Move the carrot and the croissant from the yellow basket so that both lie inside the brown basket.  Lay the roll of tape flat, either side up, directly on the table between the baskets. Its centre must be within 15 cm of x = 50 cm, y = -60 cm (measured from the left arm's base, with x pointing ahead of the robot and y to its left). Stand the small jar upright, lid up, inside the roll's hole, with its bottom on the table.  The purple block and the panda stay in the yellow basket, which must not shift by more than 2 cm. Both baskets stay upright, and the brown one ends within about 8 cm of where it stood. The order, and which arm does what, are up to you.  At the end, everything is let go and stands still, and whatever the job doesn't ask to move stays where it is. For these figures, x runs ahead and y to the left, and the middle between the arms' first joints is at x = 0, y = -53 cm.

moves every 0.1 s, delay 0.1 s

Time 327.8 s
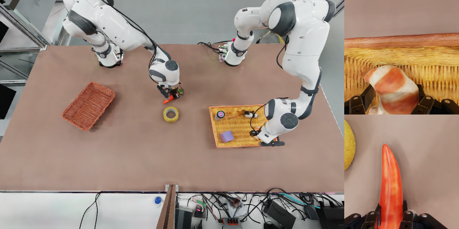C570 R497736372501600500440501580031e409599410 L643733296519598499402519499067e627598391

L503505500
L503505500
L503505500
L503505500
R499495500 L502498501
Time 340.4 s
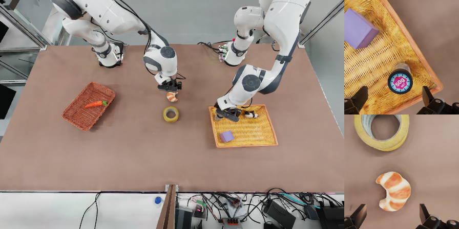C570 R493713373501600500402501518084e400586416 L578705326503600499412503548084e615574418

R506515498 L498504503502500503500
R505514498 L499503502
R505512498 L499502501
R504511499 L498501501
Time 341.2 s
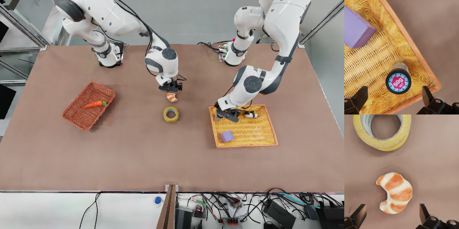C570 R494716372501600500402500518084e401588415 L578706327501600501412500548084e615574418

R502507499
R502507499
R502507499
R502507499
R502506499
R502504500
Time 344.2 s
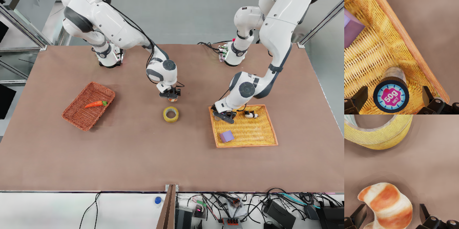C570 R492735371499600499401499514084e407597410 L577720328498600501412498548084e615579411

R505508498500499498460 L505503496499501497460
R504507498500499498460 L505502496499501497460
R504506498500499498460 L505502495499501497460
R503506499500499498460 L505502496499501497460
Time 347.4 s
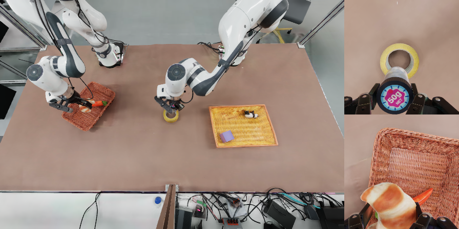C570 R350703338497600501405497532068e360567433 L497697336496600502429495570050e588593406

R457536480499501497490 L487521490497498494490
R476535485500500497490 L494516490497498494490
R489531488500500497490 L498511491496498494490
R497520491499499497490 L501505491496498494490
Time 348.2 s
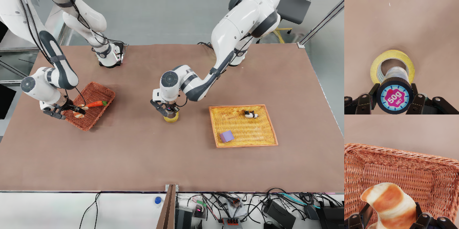C570 R336715333498600501406497533068e355572421 L492704335496600504429494571050e584601403

R500501497498500497490 L503500492496498495490
R500501497499500497490 L503500492496498495490
R500501498499499497490 L503500492496498495490
R500501498 L503500492496498495490
R500502498 L503500492496498495490
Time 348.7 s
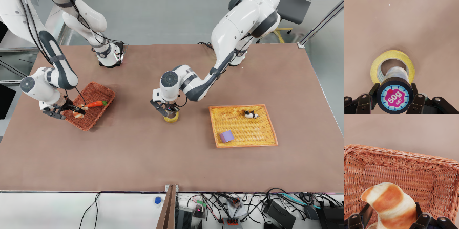C570 R336714333498600501406498533068e355572421 L492704335496600503429495571050e584601403

R500502498 L502500494497499495490
R500502498 L500501497498499496490
R500502498 L499501498
R500502498
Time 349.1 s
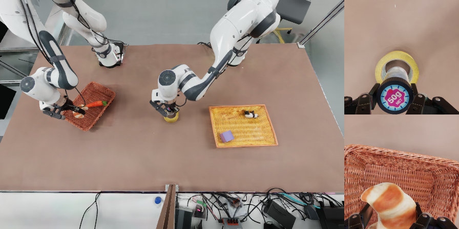C570 R336714333498600501406498533068e355572420 L492704333499600500428499570050e583601404

R499502498 L502501499
R500502499 L502500499
R501502499 L502500499
R502502499
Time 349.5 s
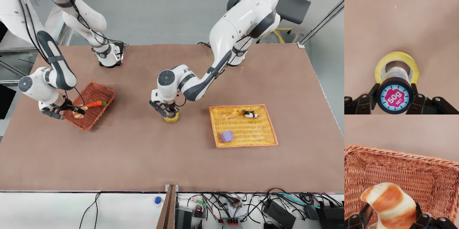C570 R335715333500600501406500533068e354572420 L492704333499600500428500570050e582602404

R502501498
R502501498
R502500498
hold
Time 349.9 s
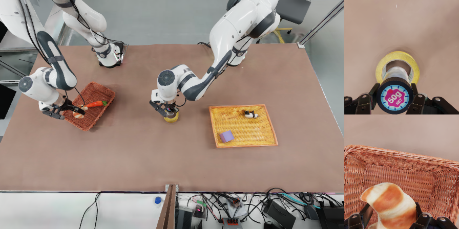C570 R336715333500600501405500533068e354573420 L492704333500600500428500570050e582602404

hold
hold
hold
hold
hold
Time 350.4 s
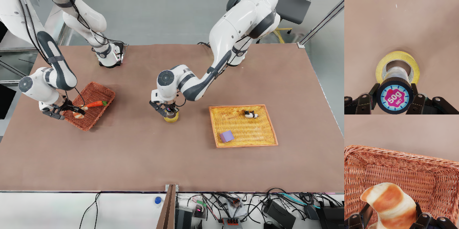C570 R336715332501600501405500533068e354573420 L492704333501600500428500569050e582602403

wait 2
R500507500 L501506500
R500513499499501501490 L501511501
R499525498 L500524500499500501490
R499536498498500501490 L499534500
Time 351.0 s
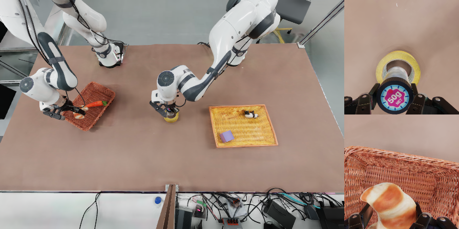C570 R336716332500600500405500533068e354574419 L493706333501600500428501569050e582603403

R500538499 L498537499
R501536501 L498535500
R501528502 L499528500
R501521501 L499522500
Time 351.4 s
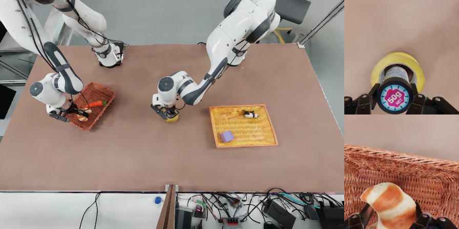C570 R336727331500600498405500533068e353578412 L493716333501600500428501569050e580607401

R500514499 L499516500
R500511499 L498513500
R500507499500501500517 L498509500498500503531
R500504499500501500517 L498505500498500503531
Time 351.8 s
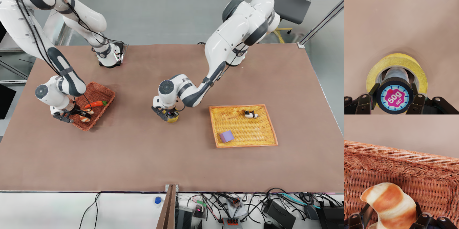C570 R336733332500600498405500533068e352580408 L493721333501600500428501569050e579609400

R500502499500500500517 L499503500499500502532
R500501499500500500511 L501502501499500502524
L501502501499500502511
L501502501
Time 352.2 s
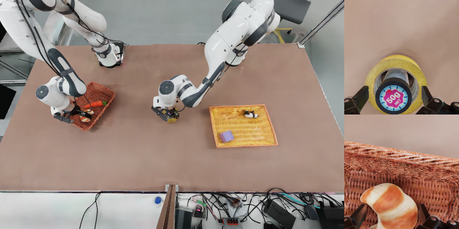C570 R336733331500600498406500533084e352581408 L492722333501600500428500569082e579610400

R501494502 L502496502
R501488503 L502490502500500501500
R501471504502500500500 L505473504
R502454506 L506456505
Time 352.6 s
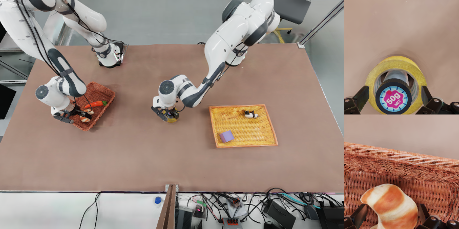C570 R336733331500600498406500533084e352581408 L492721332500600499428500569081e579609401

R502431510 L508434508
R503413513 L510419511
R504411523 L515419519503500500500
R505416532 L520425525504500500500
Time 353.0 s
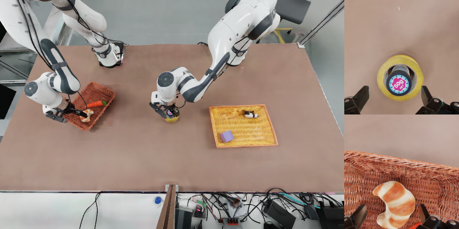C570 R336718329500600499405501533084e354575417 L492704331501600496428503570081e582602404

R506434540 L523443529505500501500
R506449544 L525458531505500501500
R505466540 L522474529505501501500
R503477534 L519484527505501501500
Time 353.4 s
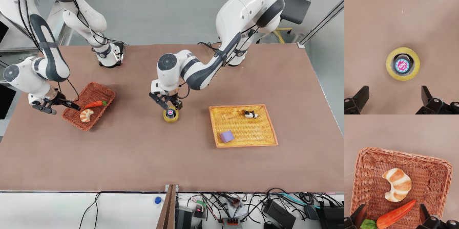C570 R337698335501600498405501532084e357567433 L496685334502600496428504569081e586592409

R501486526 L514492523505501502500
R500492520 L510496519505501502500
R499494517 L507498516505501502500
R499495515 L505499514505501503500
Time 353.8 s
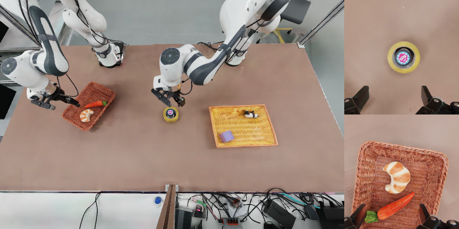C570 R338695338501600498405502532084e358565438 L499682337503600496428505569081e589588412

R499495515 L504499514505501503500
R499494515 L504498513504501503500
R499494514 L504498513504501503500
R499494514 L503497513504501503500
R499494514 L503497513504501503500
R499494514 L503497512504501503500
R499494514 L503497512504501503500
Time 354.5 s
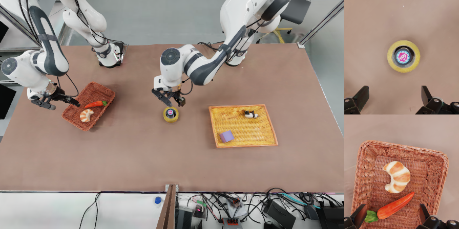C570 R338695339501600499405501532084e358565439 L500683337503600497428504569081e589588412

R498494513 L503497512504501503500
R498494510 L503497512504501503500
R499496506 L503497512504501503500
R500498503 L504497510503502502500
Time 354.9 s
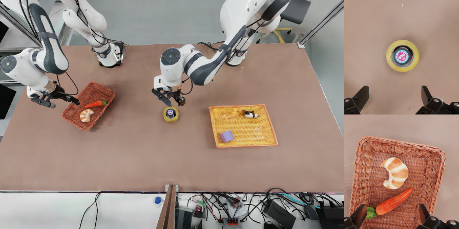C570 R338694342501600500405501533084e358565441 L499683338502600498427503569081e589588412

L504497507
L502499504
L500500502
L498501501
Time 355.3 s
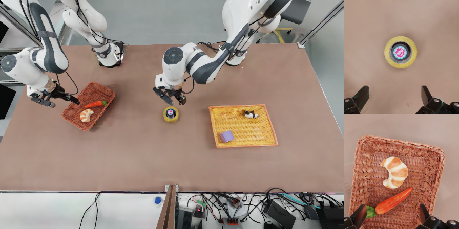C570 R338693342500600500405500533084e358565442 L501682340501600500428501569081e591586413

L498501500
L498501500
L498501500
L498501500
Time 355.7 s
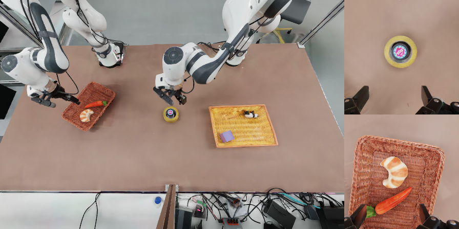C570 R338693342500600500406500533084e358565442 L501682340501600500428501570081e591586413

L498501500
L498500500
L498500499
L498500499
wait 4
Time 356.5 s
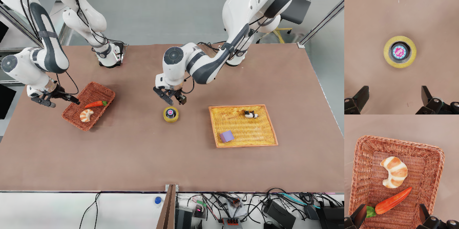C570 R338693342500600500406500533084e358565442 L501682340501600500428501570081e591586413

hold
hold
hold
hold
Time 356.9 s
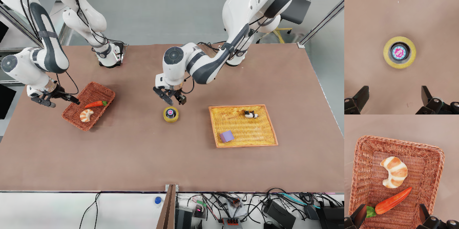C570 R338693342500600500406500533084e358565442 L500682340501600500428500570081e591586413

hold
hold
hold
hold
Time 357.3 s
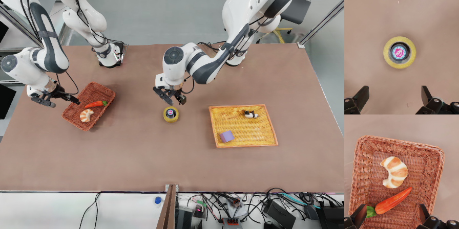C570 R338693342500600500406500533084e358565442 L500682340501600500428500570081e591586413

done
